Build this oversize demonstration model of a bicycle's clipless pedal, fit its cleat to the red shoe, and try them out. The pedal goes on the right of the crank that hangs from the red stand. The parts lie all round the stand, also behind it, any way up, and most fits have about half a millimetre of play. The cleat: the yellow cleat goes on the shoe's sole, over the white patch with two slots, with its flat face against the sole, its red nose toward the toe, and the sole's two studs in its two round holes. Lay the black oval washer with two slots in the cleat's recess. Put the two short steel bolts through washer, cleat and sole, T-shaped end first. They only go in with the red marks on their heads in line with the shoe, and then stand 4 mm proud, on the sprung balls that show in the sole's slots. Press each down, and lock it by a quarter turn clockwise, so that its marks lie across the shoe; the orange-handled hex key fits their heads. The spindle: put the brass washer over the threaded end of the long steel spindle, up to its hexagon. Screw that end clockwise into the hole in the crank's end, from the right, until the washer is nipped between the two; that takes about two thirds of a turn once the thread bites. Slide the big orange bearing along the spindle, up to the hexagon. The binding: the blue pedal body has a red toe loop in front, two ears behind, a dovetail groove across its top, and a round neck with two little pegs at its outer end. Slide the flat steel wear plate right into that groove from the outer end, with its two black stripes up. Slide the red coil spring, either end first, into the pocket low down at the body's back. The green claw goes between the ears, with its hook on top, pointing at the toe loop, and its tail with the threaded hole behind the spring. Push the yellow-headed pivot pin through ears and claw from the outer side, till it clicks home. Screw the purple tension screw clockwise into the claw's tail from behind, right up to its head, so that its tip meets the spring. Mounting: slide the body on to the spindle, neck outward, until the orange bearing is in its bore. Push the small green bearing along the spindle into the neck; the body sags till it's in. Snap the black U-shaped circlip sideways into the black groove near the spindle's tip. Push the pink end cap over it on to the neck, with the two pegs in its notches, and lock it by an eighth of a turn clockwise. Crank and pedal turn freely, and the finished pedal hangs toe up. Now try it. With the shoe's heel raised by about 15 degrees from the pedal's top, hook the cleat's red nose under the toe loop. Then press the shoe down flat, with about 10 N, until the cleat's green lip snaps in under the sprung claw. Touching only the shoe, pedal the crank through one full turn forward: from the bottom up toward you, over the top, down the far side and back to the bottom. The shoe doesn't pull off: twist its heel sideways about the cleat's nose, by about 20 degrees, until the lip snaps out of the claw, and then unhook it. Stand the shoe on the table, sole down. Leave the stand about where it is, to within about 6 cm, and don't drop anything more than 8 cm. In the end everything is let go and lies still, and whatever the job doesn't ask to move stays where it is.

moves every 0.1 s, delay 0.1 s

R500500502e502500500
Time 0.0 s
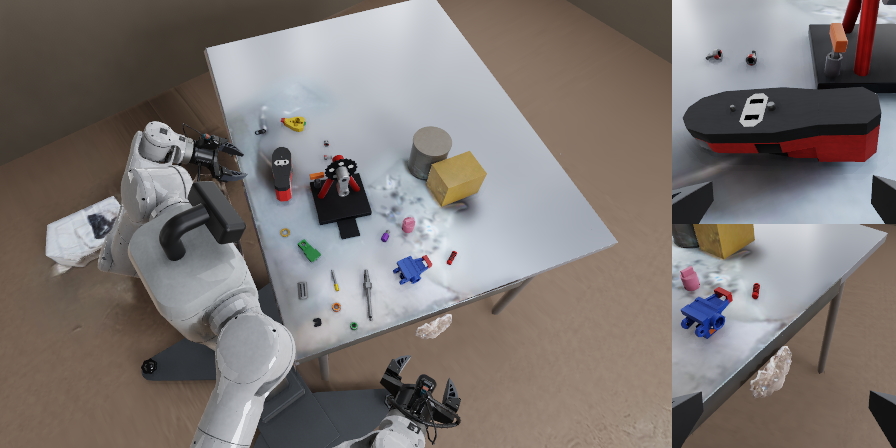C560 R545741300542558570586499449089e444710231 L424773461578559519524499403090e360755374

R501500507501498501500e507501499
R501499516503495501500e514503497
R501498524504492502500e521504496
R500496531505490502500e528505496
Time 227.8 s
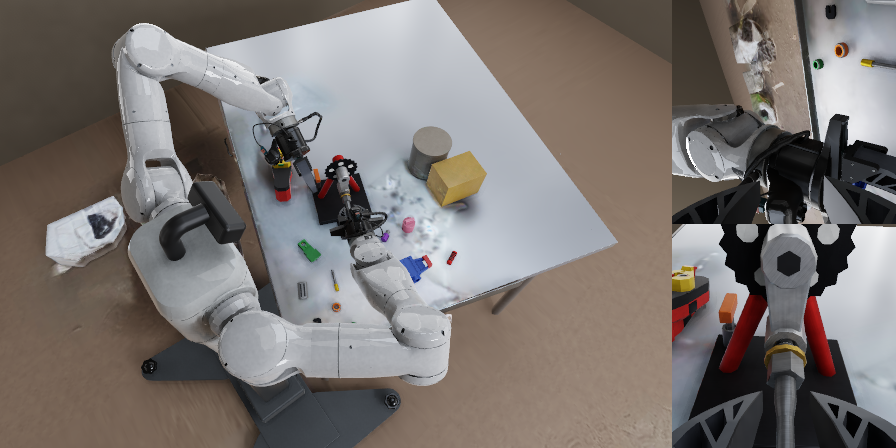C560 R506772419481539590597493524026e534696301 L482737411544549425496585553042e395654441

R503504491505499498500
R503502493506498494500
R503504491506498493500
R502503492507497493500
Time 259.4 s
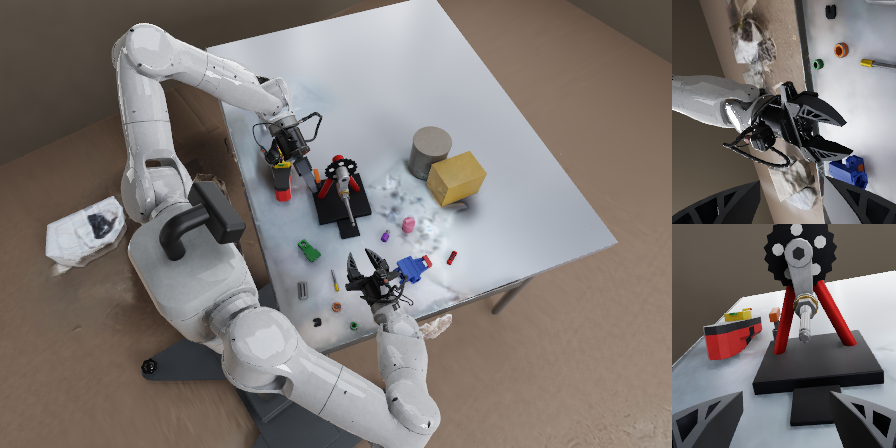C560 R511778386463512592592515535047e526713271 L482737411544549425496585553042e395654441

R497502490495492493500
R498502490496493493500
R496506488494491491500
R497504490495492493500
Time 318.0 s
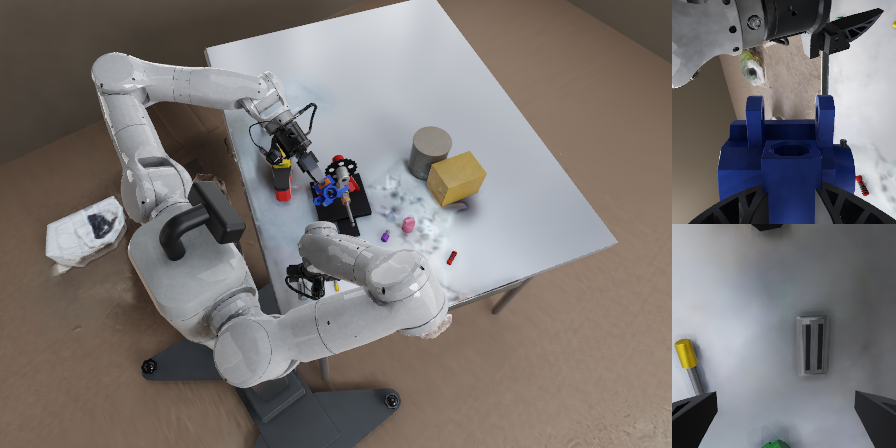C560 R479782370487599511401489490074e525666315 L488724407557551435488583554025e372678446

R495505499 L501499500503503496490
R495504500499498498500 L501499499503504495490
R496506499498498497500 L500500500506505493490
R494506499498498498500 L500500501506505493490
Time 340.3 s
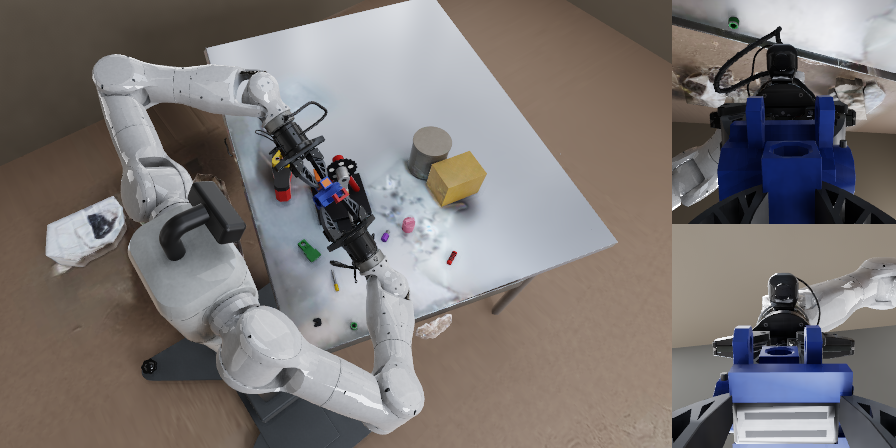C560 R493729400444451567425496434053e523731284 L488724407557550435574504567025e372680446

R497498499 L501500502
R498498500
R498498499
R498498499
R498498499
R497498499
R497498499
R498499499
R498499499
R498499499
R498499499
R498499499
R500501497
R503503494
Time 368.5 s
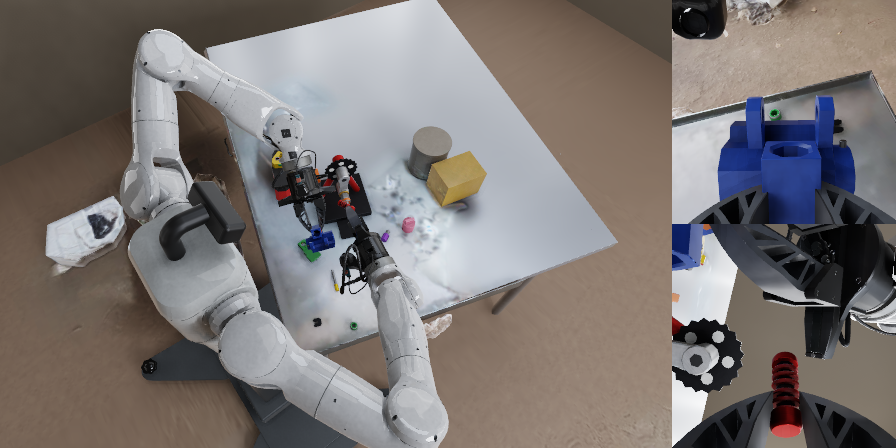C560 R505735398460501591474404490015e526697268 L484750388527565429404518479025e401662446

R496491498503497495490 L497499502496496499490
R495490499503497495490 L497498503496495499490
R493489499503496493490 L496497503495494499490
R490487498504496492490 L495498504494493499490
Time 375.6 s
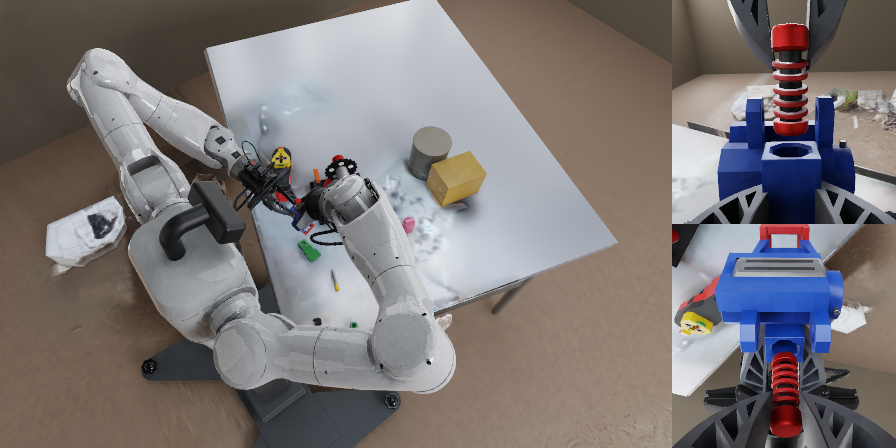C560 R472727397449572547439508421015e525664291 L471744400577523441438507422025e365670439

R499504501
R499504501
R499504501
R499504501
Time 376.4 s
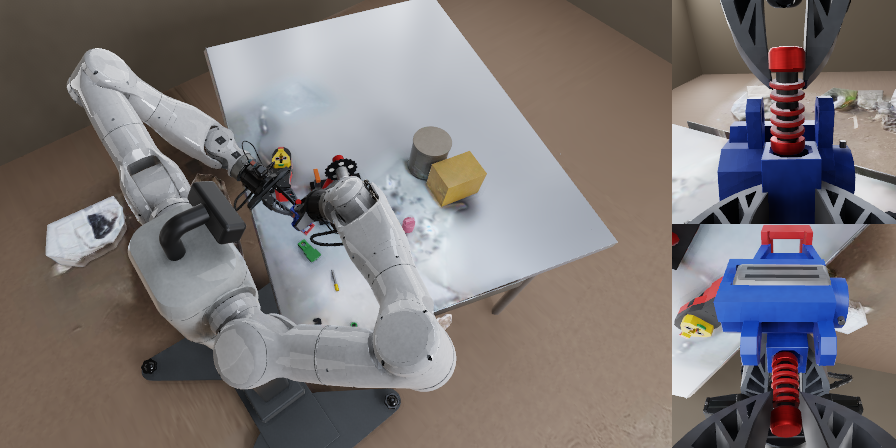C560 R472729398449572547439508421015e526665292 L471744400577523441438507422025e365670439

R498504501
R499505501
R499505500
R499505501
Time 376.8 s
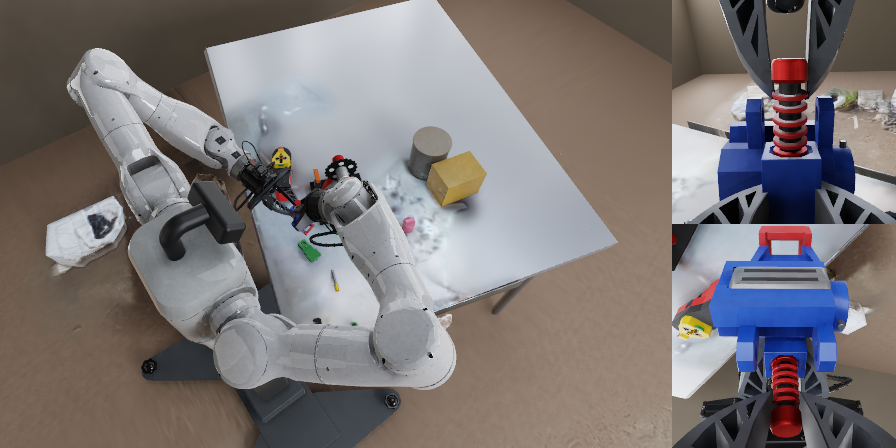C560 R472730398449572547439508421015e526665293 L471744400577523441438507422025e365670439

R499505501
R499505500
R499504500
R499505501
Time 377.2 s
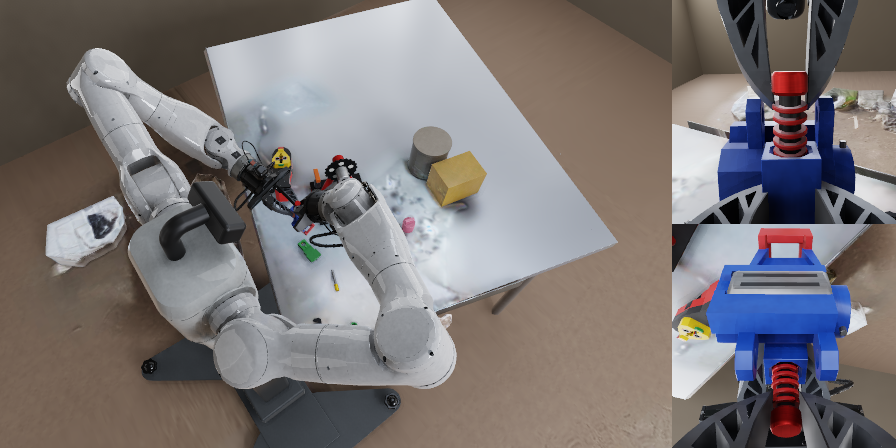C560 R472731398449572547439508421015e526666293 L471744400577523441438507422025e365670439

R499505501
R499505500
R499505500
R499505501
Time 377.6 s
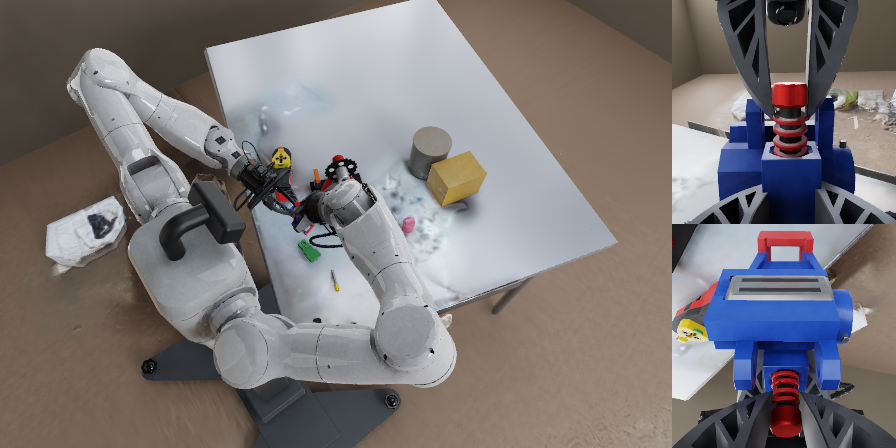C560 R471732398449572547439508421015e526666294 L471744400577523441438507422025e365670439

R499505501
R499505501
R499504501
R499504500
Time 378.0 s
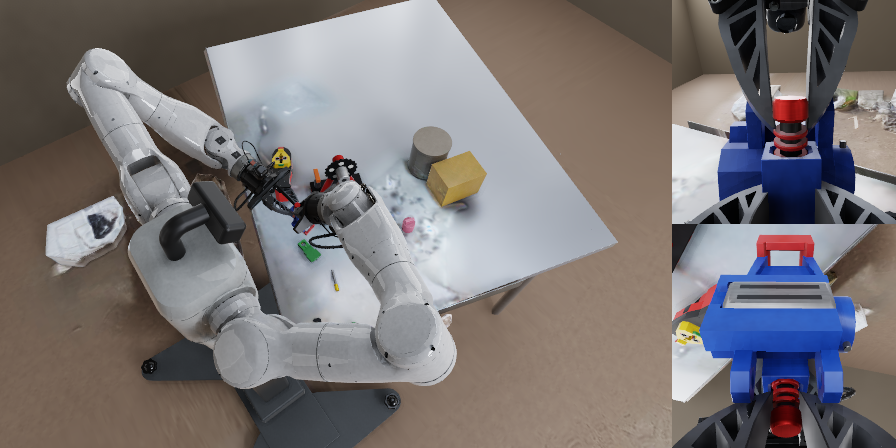C560 R471734399449572547439508421015e527666295 L471744400577523441438507422025e365670439

R499504501
R499505501
R499505500
R499504500
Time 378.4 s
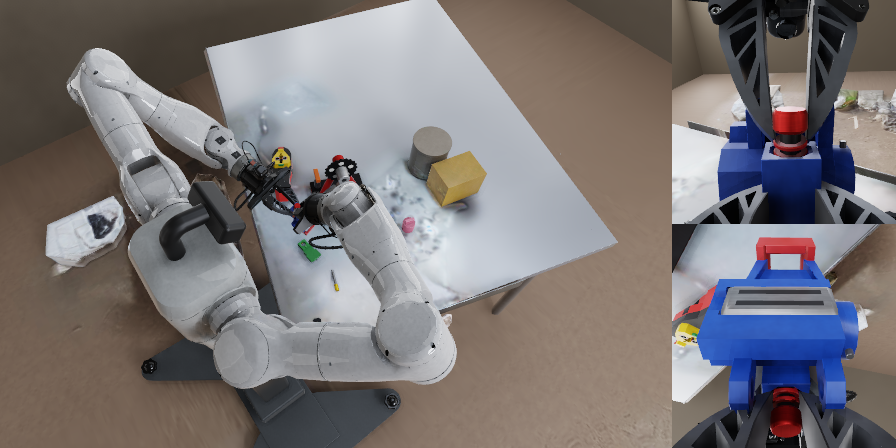C560 R471735399449572547439508421015e527667295 L471744400577523441438507422025e365670439

R499504501e499497503
R499504501e499496504
R500503500
R500502500
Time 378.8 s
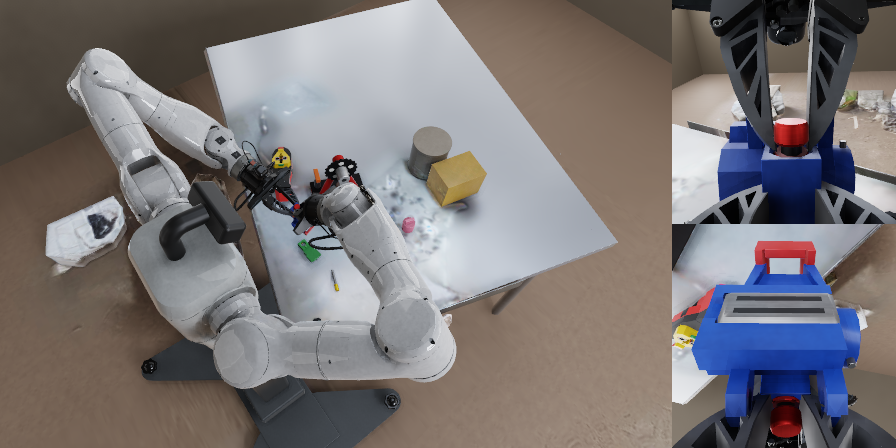C560 R471736399449572546439508421015e527666296 L471744400577523441438507422025e365670439

hold
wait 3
R500501500500500499514
R500501500500500499510
R500500500499500500507
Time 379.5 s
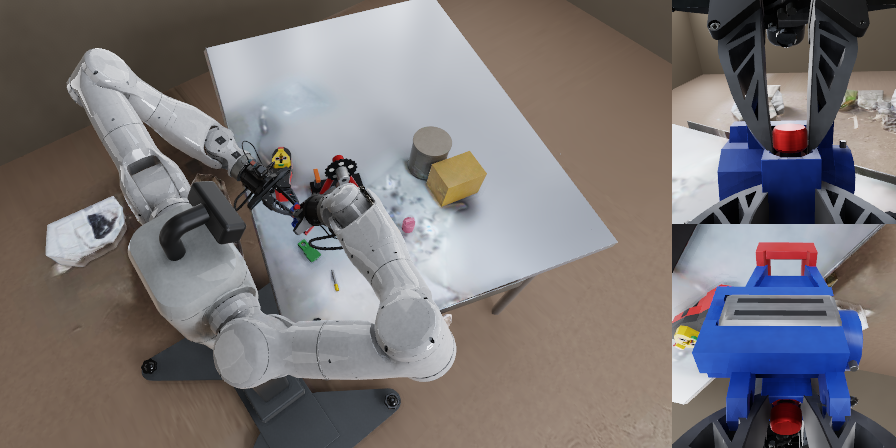C560 R471737399449572547439508421021e527666296 L471744400577523441438507422025e365670439

hold
hold
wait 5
R502497498
R504493496
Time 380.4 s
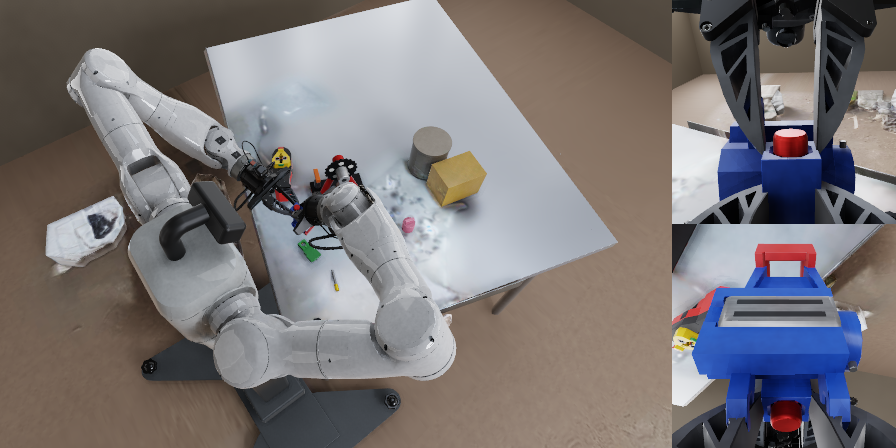C560 R471737399449573546439508421025e527666297 L471744400577523441438507422025e365670439

R510486492
R513481488
R516480488
R516480487
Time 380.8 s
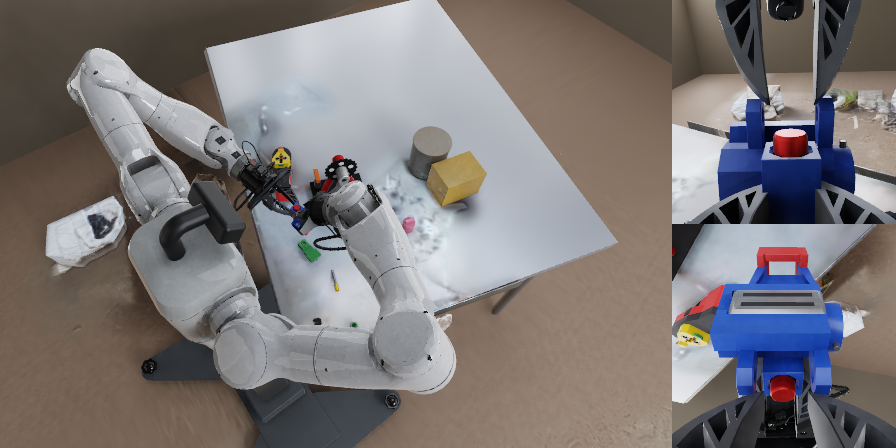C560 R474731395449573545440507421025e525665291 L471744400577523441438507422025e365670439

R513485491
R509490495
R504496497
R503499499
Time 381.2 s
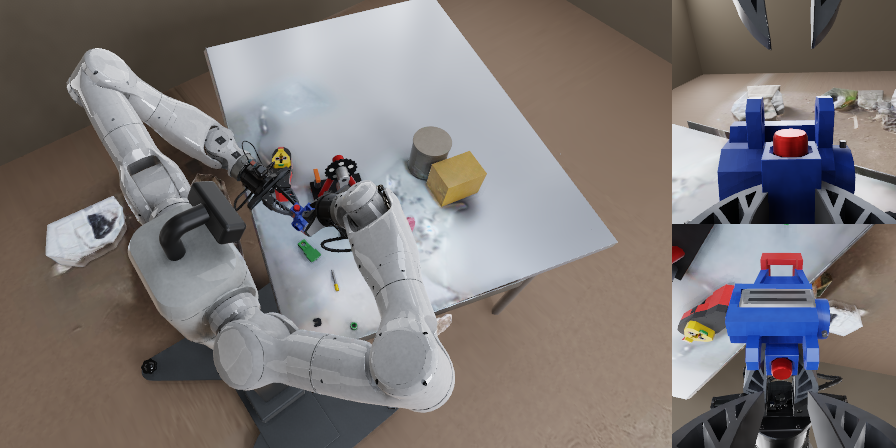C560 R478725392449573546440507421025e524664285 L471744400577523441438507422025e365670439

hold
hold
hold
R501506500500501499536 L499502501499501498490
R501512501498501498536 L498504503497502497490
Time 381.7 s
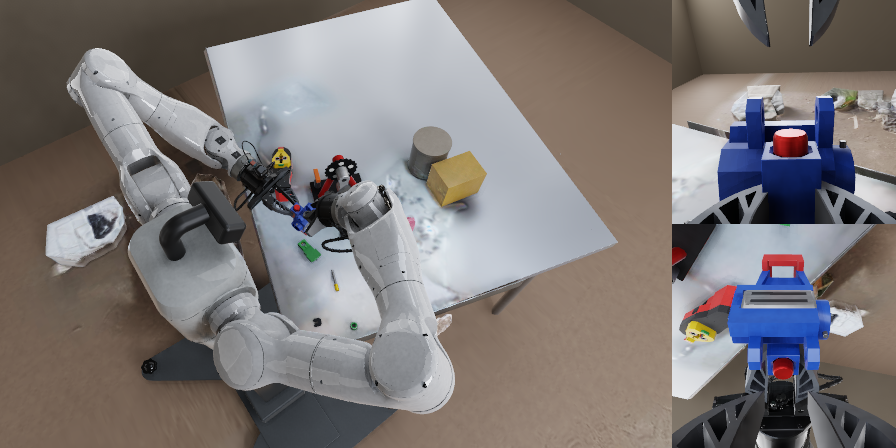C560 R479725392449573546439508421031e524664284 L471744400577522441438508422025e365671440

R499514500497501498522 L497506503497502497490
R499515500498501498505 L498506504497501497490
R499516499497501498500 L497506504497501496490
R499517499497501498500 L497507505497501496490
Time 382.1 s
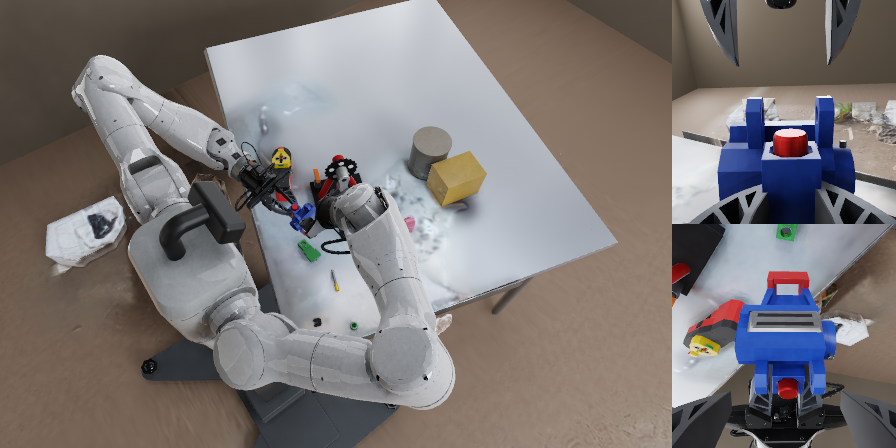C560 R479730392453576545438508422059e524664286 L470746401577516438436508423025e364677441

R498516500497501498500 L497508504496501497490
R498517499497501499500 L497507504496501496490
R498516500497501499500 L498506505497501496490
R499515499497501498500e499496510 L498506504497501497490
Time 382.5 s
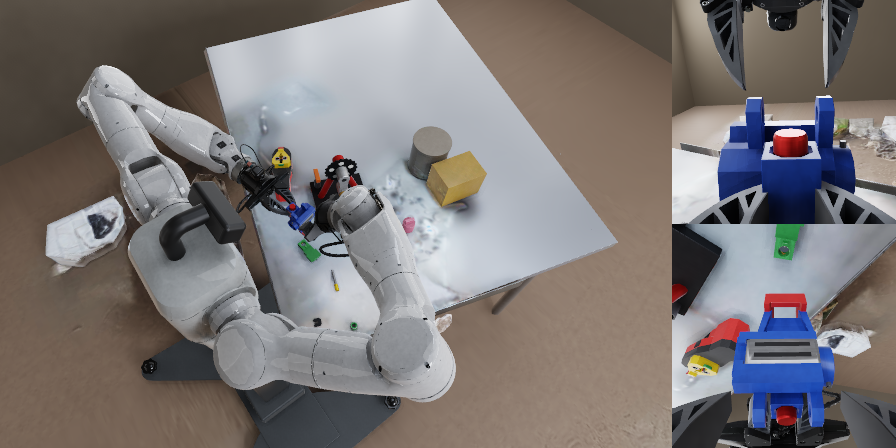C560 R480736392456578543436506423059e525664289 L468748403576509436435508424025e362685442

R499515499497500498500e499495510 L498506504497499496490
R498515500497500498500 L498507505497498496490
R499515501497501498500 L496509505497498497490
R499516500497501498500 L496508505497499497490
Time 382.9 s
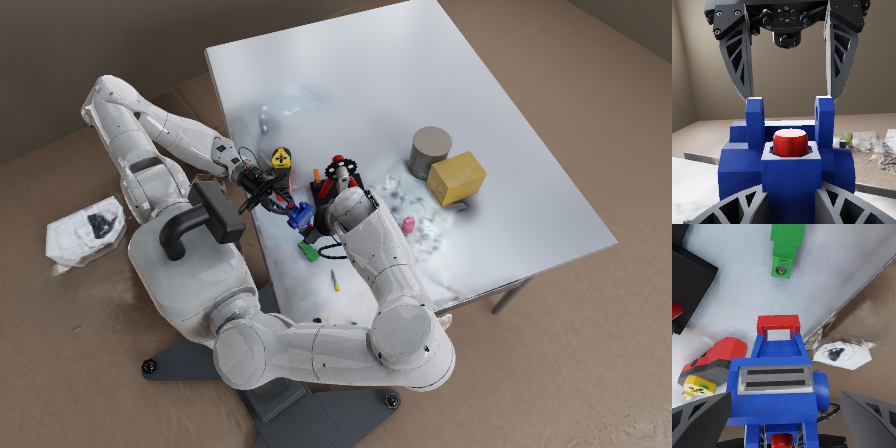C560 R479742392459581541436505424059e525663293 L467751405577503436436509424025e361692442

R499516500497501499500 L496509505497499497490
R499516500497501499500 L497508506497498497490
R500516500497502498500 L496508505497498497490
R499514500498502498500 L497507504497498497490
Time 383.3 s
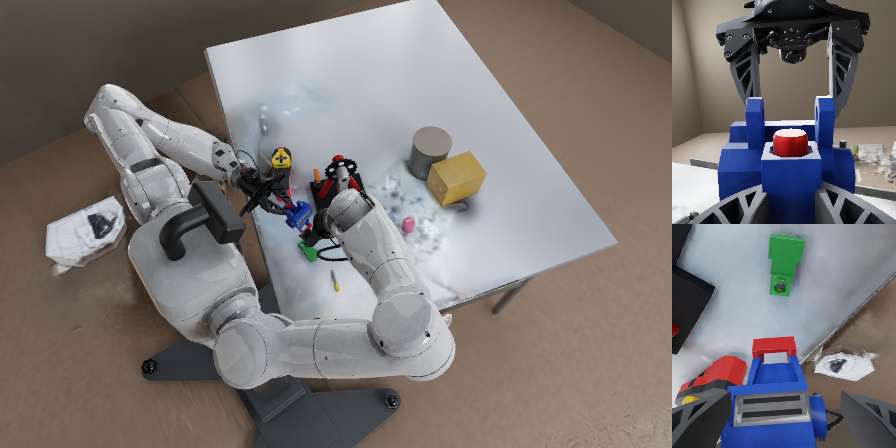C560 R480748393462584538434504425059e525664297 L465754407578497437438509422025e360698442

R498514499498501499500 L497508504497497498490
R498516499497501499500 L497508505498496498490
R499517499496501498500e498497515 L496509505498496499490
R499516500497501498500e498496515 L496509504498496499490
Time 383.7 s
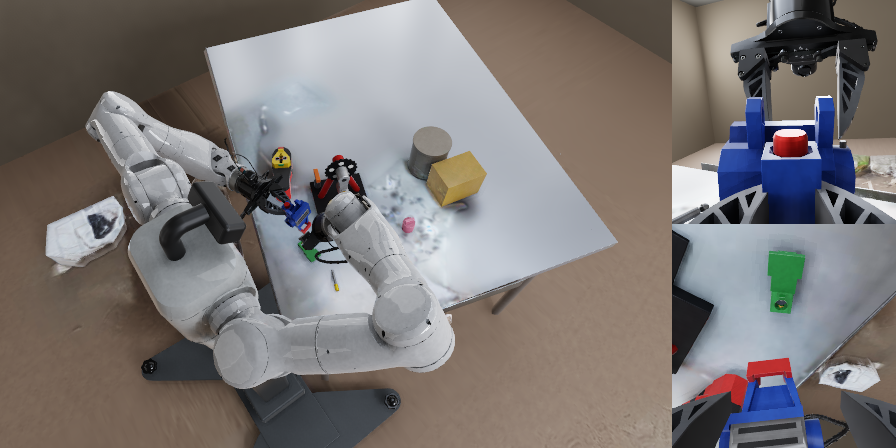C560 R480754393465586536433504426059e526664301 L464756409580492441441509419025e359702441

R499515500497501498500 L496508505498496498490
R499515500497501498500 L496508505498496498490
R499516500497501498500 L496509505498496499490
R499514500 L496508503498497499490
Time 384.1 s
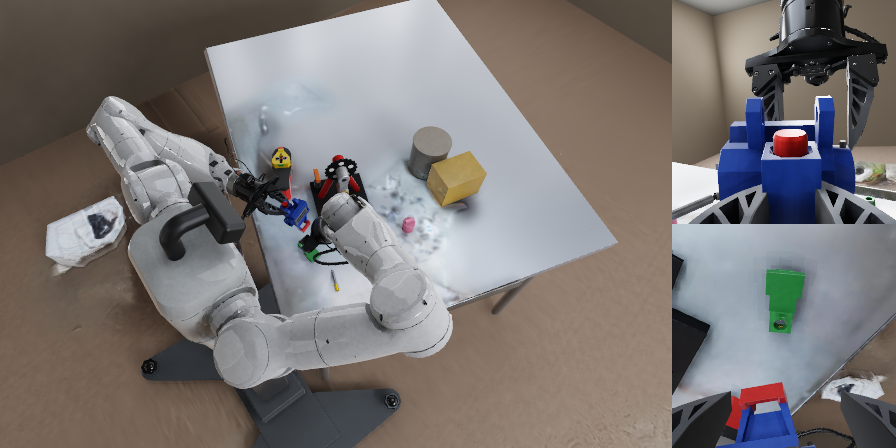C560 R480760393468589534432503427059e525664306 L463759412583488446446509416025e358706440

R499514500498501499500 L497507503498496500490
R500515500497501498500 L497507504498495500490
R499516500497501498500 L496508503499496501490
R499516500497501498500 L496508503499495501490
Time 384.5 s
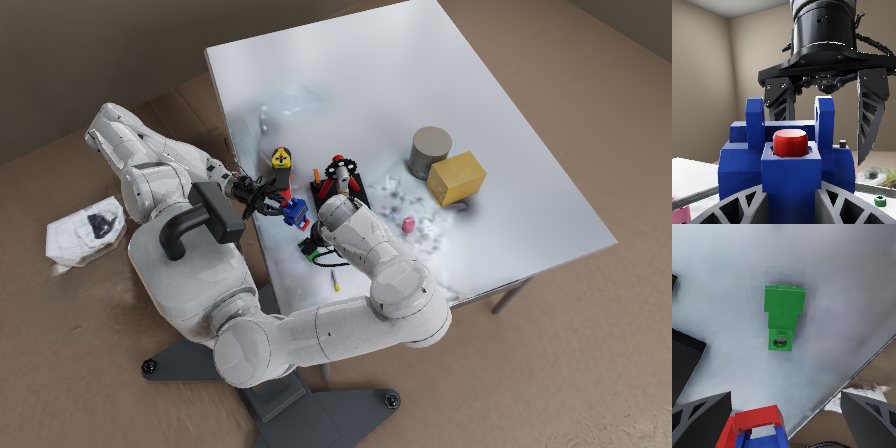C560 R480765393471590531431503428059e525665310 L462762413586487451451507413025e356709437

R499516499497501498500 L496506503499495501490
R499516500497502498500 L496507503498495501490
R499516500497502498500e497501516 L496507503498496501490
R499514500497501499500e496500514 L497506503499496500490
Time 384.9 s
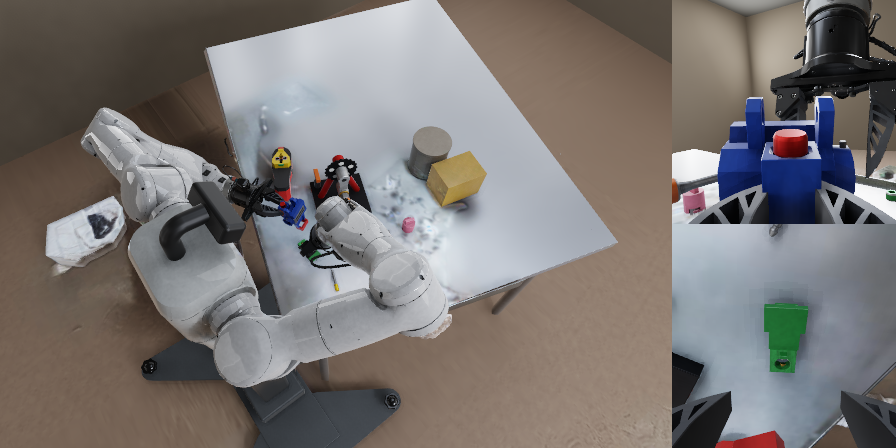C560 R480771394474592529429502429059e525667314 L461764415589487456456506410025e354710435

R499514500497500499500 L498504503500497500490e491508489
R499514500498501498500 L498503502
R499513499498501498500 L498503502499498501490
R499512499498501499500 L499502501
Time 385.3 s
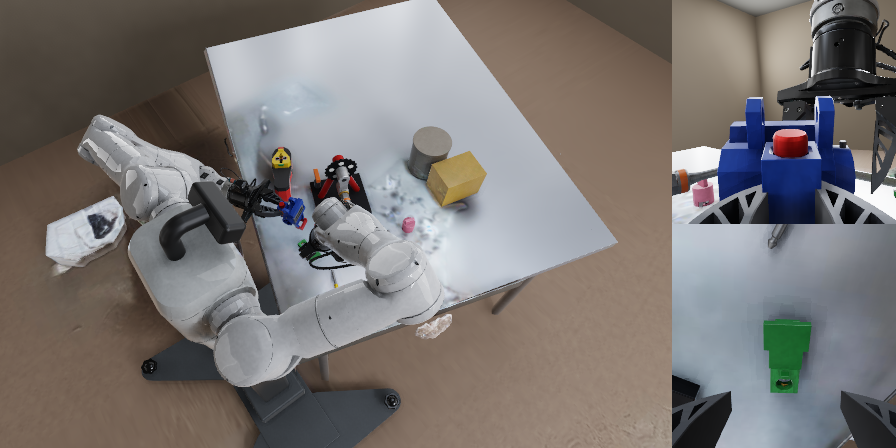C560 R480777394477594526428502430059e524668320 L460766416591487460460505408025e351713431

R500511500498501499500 L499501500500498500490e489510484
R499510500498501499500 L499501501e486514480
R499509500498501499500 L498501502
R499509499 L499502502499498501490
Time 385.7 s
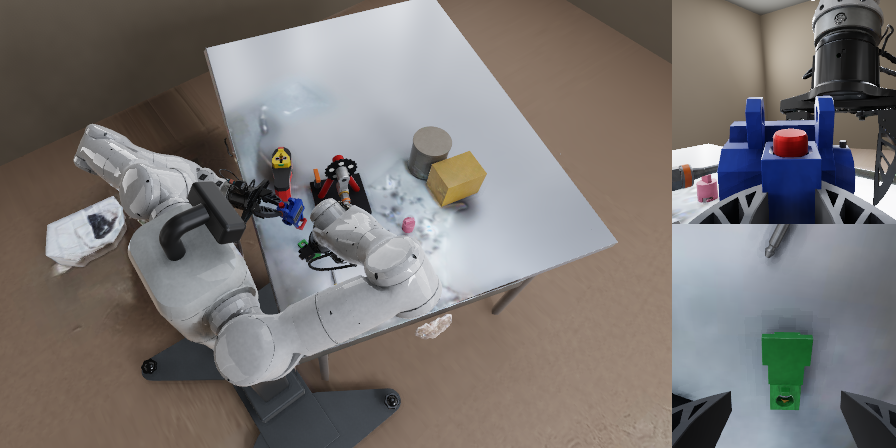C560 R480780394479595524427501431059e524670323 L459767416591487461462505408025e348716428

R499508499498500499500 L500502501e492510485
R499507500e497500508 L500501500e490514480
R499506501 L500499502
R500506500499501499500
